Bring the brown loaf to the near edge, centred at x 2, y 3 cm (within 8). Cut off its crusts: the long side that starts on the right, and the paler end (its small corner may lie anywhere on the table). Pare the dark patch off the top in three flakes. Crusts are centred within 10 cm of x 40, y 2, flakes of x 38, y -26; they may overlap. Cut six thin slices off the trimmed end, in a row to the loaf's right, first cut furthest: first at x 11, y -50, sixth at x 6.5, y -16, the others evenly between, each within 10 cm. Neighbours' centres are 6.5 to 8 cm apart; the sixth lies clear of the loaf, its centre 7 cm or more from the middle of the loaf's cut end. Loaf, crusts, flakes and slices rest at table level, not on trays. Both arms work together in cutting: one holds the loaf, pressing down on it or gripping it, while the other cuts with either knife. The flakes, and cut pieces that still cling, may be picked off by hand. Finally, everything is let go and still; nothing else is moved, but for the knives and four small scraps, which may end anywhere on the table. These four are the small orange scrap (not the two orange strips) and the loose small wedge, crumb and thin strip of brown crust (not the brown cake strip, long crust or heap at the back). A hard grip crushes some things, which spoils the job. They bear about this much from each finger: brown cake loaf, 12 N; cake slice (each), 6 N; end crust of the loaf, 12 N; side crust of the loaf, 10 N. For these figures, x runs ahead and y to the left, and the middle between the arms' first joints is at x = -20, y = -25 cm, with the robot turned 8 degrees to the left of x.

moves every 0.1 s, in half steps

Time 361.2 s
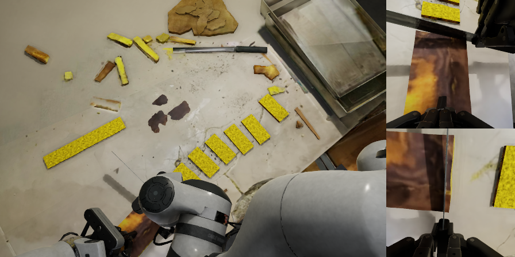C572 R491725250510599488564503577017e568576251 L456724241550584520570475433001e442580153

hold
hold
R500504500
R500504500
R500504500
R500504500
R500504500
R500504500
R500504500
R500504500
R500504500
R500504500
R500504500
R500504500
R500504500
R500504500
R500504500
R500504500
R500504500
R500504500
R500504500
R500504500
R499504502
R499504502
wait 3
R498506503
R497512505
R494512506
R493514507
R491514506
R488516507
R486516507
R483516508
R481516507
R482516505
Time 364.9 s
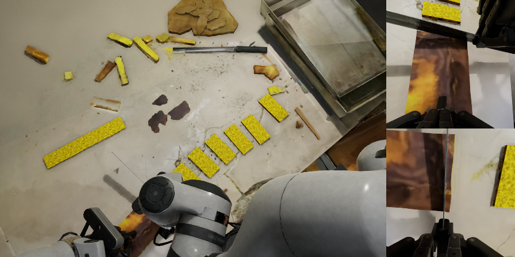C572 R491725250510599487564503577017e568576251 L456724241550584520570475433001e442580153

R481516504
R479516503
R479516503
R477516502
R477516502
R476516500
R474514499
R475514498
R473514497
R473514497
R472512495
R470512494
R470512494
R468512493
R468510493
R467510492
R467510492
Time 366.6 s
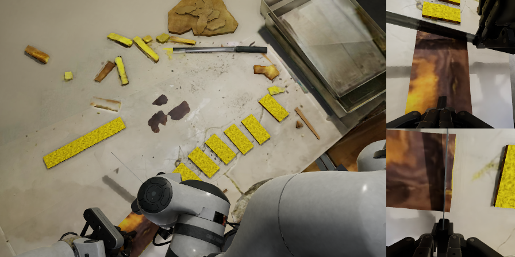C572 R491725250510599487564503577017e568576251 L456724241550584520570475433001e442580153

R467510492
R467510492
R468508493
R471500493
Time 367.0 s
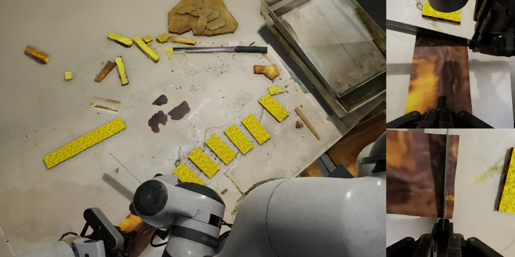C572 R489729250512599489564501577017e564579249 L456724241550584520570475433001e442580153

R478494490
R479490488497502505490
R480488487497502505490
R500500500500500500490
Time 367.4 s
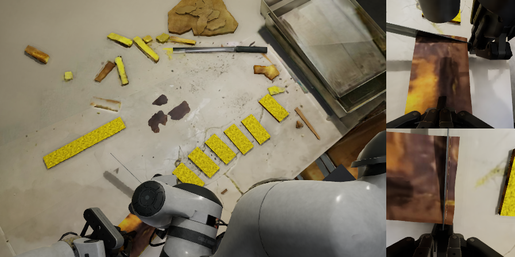C572 R489730250512599489564500577017e562580248 L456724241550584520570475433001e442580153

R500500500
hold
R498492499
R498488499
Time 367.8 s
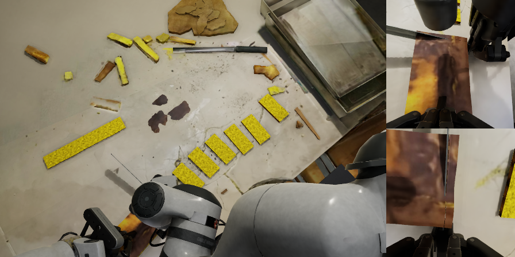C572 R489732250513599490564499577017e561581248 L456724241550584520570475433001e442580153

R497486498
R497486498
R498486499
R498486499
R498486499
R498486499
R498486499
R499486497
R499488497
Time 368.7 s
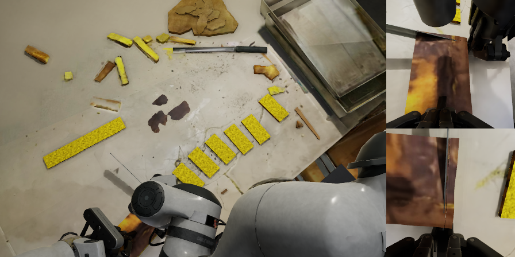C572 R488731251512599490564500577017e562580248 L456724241550584520570475433001e442580153

R502492497
R505494496
R505496496
R505498496
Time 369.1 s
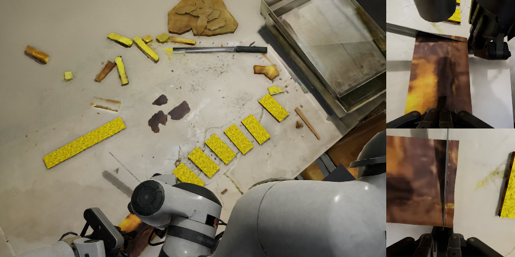C572 R488730251512599489564500577017e562580248 L456724241550584520570475433001e442580153

R505500496
R505500496
R505502496
R505502496
R510504492494500494490
R515506488491498489490
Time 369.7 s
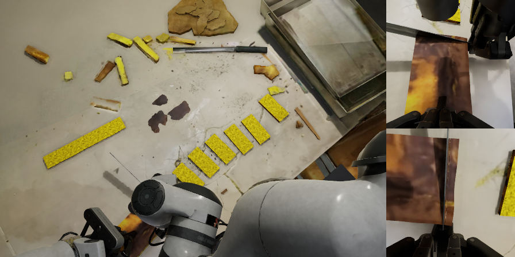C572 R488730250512599489564501577017e563580249 L456724241550584520570475433001e442580153

R517512485487498487490
R514518486486498486490
R512526489488498485490
R507534493492498487490
